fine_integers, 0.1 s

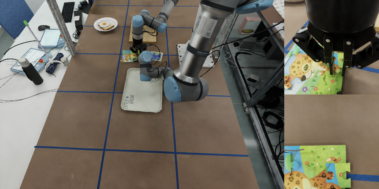R 447 19 18, 0 -1 -100, -100 -5 0, 20. L 432 76 19, 18 -67 -72, -97 -25 -1, 0. Camera 375 1115 984, 3 -59 -81, -100 -3 -1
44690,1860,1832,22717,-21603,11,2039,43216,7562,1894,20115,-15677,8223,0

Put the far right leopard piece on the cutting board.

44698,2056,2016,22765,-21581,-16,2080,43200,7757,1699,20171,-15696,8143,0
